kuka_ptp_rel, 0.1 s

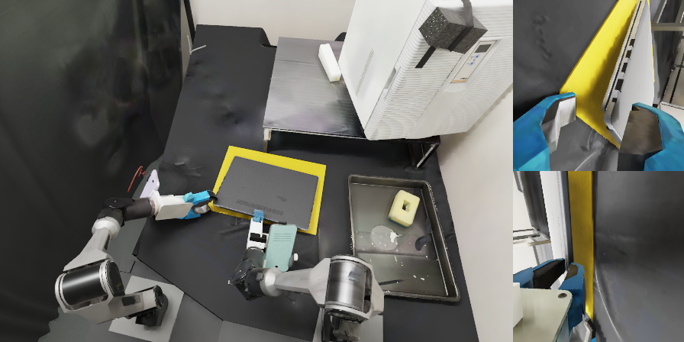R joints 84 97 -43 -65 58 -2, 282 -17 56, 76 -6 -64, -64 7 -76, 10. L joints 24 85 -38 -65 56 159, 322 140 43, 50 -66 -56, 38 -41 83, 49. Camera -111 -40 969, 53 3 -85, 8 -100 1

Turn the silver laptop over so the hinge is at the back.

R: GRIP(0.0)
L: PTP_REL {A1 0.64, A2 0.16, A3 -0.30, A4 0.33, A5 0.77, A6 -0.29}
L: GRIP(57.6)
